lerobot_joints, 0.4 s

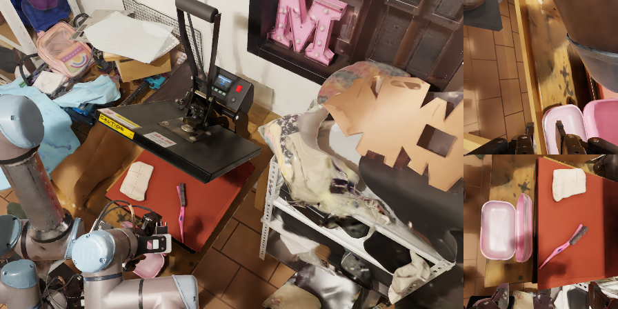R joints 125 -136 135 -113 -102 124, 184 -80 278, 44 4 -90, 90 -2 44, 87. L joints -58 -106 149 -88 -69 -57, 68 78 70, 75 4 -66, 66 -19 73, 26. Camera -34 -444 1318, 45 26 -85, 50 -87 0
{"right_j1.pos": 125.3, "right_j2.pos": -136.2, "right_j3.pos": 135.4, "right_j4.pos": -112.7, "right_j5.pos": -102.4, "right_j6.pos": 124.1, "right_grip.pos": 99, "left_j1.pos": -58.2, "left_j2.pos": -106.4, "left_j3.pos": 149.4, "left_j4.pos": -87.9, "left_j5.pos": -69.0, "left_j6.pos": -56.6, "left_grip.pos": 30}

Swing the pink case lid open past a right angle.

{"right_j1.pos": 125.1, "right_j2.pos": -136.5, "right_j3.pos": 135.2, "right_j4.pos": -112.2, "right_j5.pos": -102.3, "right_j6.pos": 123.9, "right_grip.pos": 100, "left_j1.pos": -58.5, "left_j2.pos": -106.6, "left_j3.pos": 149.2, "left_j4.pos": -87.5, "left_j5.pos": -69.3, "left_j6.pos": -56.8, "left_grip.pos": 30}
